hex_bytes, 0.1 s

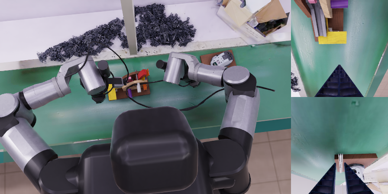R 273 1112 332, 50 86 10, -19 0 98, 21. L -205 1023 222, -2 100 -1, 18 -1 -98, 0. Camera 1159, 0 98 20, 100 0 0

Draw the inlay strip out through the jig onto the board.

7C0803772800800800CBC800800800800800800FFF
